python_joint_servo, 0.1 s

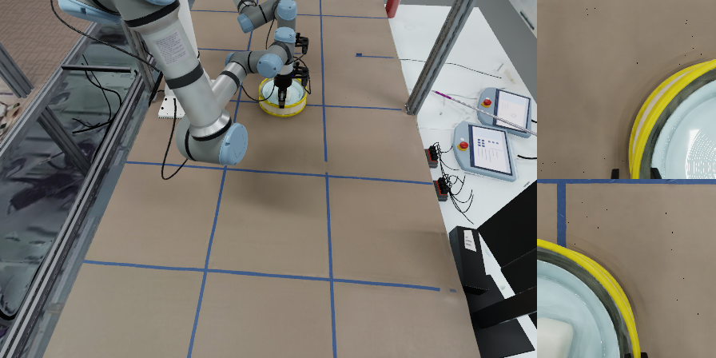R joints 28 -51 94 -93 108 70, 407 -88 69, 0 0 -100, -1 -100 0, 11. L joints -29 -127 -96 -90 -110 -69, 408 124 69, 0 0 -100, -1 -100 0, 29. Camera 420 -1127 996, -4 57 -82, 100 7 0
right.servo_j([0.494, -0.888, 1.645, -1.627, 1.887, 1.220])
right.gripper.move(0.011)
left.servo_j([-0.505, -2.215, -1.671, -1.576, -1.913, -1.203])
left.gripper.move(0.029)

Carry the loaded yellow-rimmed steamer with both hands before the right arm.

right.gripper.move(0.000)
left.servo_j([-0.505, -2.215, -1.671, -1.578, -1.913, -1.203])
left.gripper.move(0.019)
